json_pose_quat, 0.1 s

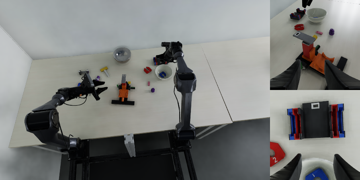R 553 -303 90, 30 10 -95, -5 -99 -13, 44. L 326 127 187, 38 -81 -45, -92 -40 -6, 35. Camera -156 -33 998, 47 -3 -88, -9 -100 -1
{"right": {"position": [0.553, -0.303, 0.090], "rotation": [0.058, -0.986, 0.037, -0.152], "gripper": 0.044}, "left": {"position": [0.326, 0.127, 0.187], "rotation": [0.268, 0.702, -0.479, 0.453], "gripper": 0.035}}

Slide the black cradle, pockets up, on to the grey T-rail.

{"right": {"position": [0.567, -0.321, 0.086], "rotation": [0.030, -0.986, 0.014, -0.165], "gripper": 0.045}, "left": {"gripper": 0.034}}
